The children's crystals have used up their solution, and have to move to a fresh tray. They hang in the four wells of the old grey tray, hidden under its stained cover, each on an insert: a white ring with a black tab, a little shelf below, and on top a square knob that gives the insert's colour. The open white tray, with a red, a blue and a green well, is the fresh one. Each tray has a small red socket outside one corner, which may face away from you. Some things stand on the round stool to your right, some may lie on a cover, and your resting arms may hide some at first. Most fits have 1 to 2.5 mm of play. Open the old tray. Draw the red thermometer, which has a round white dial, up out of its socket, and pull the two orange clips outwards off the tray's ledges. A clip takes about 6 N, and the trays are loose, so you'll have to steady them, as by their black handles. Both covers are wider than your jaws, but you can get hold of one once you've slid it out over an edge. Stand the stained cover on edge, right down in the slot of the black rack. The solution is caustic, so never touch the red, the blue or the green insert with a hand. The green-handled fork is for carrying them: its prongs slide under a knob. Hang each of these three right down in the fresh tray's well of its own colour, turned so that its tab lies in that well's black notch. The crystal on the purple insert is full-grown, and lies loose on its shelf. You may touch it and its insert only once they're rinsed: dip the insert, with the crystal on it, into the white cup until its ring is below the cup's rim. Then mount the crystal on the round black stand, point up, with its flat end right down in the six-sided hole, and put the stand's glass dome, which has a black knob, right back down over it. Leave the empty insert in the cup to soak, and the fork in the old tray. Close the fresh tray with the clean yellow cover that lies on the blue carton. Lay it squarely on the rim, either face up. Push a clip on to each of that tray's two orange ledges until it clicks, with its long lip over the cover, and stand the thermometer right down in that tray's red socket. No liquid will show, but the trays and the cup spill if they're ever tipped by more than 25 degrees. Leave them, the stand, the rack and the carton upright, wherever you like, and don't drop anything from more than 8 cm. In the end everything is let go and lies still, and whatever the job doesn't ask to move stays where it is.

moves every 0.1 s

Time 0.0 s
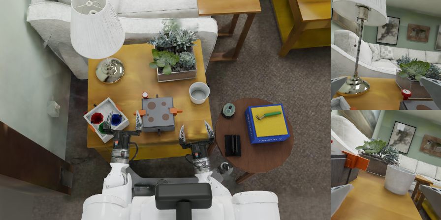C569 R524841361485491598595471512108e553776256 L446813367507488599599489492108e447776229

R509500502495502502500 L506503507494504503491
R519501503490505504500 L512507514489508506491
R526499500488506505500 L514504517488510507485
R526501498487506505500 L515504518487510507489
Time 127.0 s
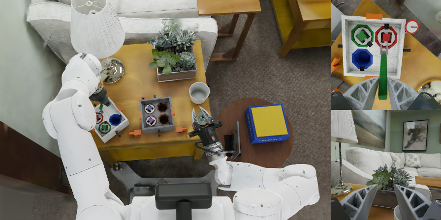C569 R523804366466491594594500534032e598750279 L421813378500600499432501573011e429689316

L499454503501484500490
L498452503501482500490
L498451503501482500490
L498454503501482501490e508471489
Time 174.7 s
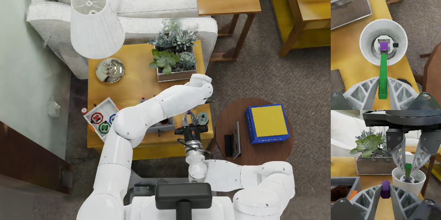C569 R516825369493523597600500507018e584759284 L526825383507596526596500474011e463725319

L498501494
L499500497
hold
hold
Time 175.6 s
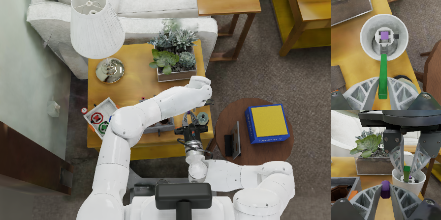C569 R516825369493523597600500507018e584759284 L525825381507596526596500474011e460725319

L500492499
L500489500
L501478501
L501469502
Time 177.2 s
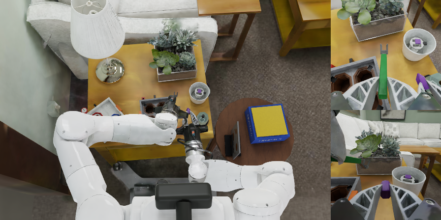C569 R516825369493523597600500507018e584759284 L498815372511579560598500481011e421720314

L465510483508498499490
L478508487505499499490
L482507489504499499490
L484504492506499499490
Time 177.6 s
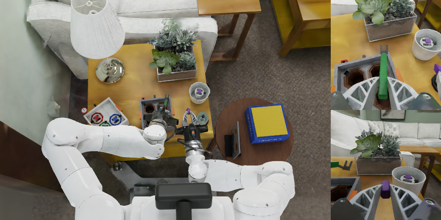C569 R516825369493523597600500507018e584759284 L487818368511571570599500484011e413722309

L482506491504498499490
L486505492503499499490
L489504494503499499490e496499497
L491504494e498499499
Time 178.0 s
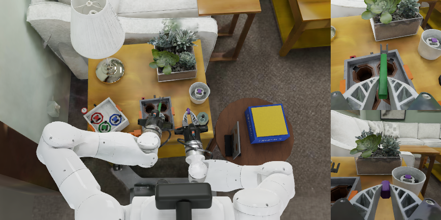C569 R516825369493523597600500507018e584759284 L482820365511567573599500486011e409723306

L493501497502500500490
L493499499503500500490
L493502497502500500490
L493503496502499500490
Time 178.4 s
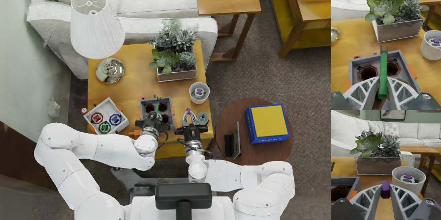C569 R516825369493523597600500507018e584759284 L479819365511564576599500486011e408723305

L496502497
L498502497
hold
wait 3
L500510500
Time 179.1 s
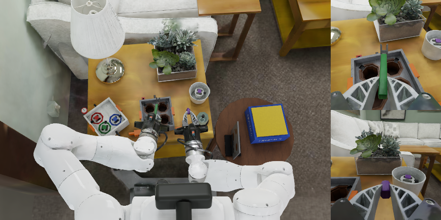C569 R516825369493523597600500507018e584759284 L479820364510564576599500487011e408724305

L500518500
L499519499
L500516499
L500513500
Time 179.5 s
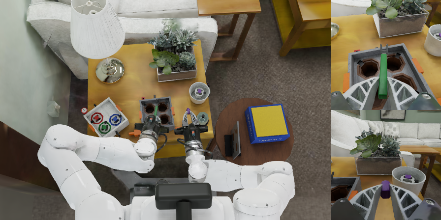C569 R516825369493523597600500507018e584759284 L478826364510564576599500487011e410727305

L500512500
L500509500
L501508500
L501507500
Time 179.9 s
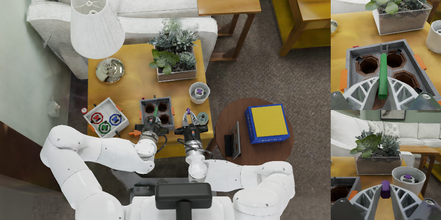C569 R516825369493523597600500507018e584759284 L478830364510564576599500487011e411729305

L501508500
L501508500
L501505499
L501502499
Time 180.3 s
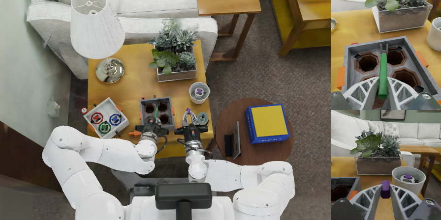C569 R516825369493523597600500507018e584759284 L478832364510564576599500487011e412730305

hold
hold
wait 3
R500495495500493500500 L500500501500501500520
R500489490499485500500 L500500500500501500520
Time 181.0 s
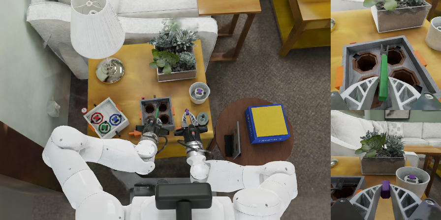C569 R514824367485524596599501515018e587757283 L479832364511564576599500486021e412731305

R507487490500482499500 L499500501500500500516
R511485492501482498500
R510486492500482498500 L497488492
R509485492500482499500 L496477482
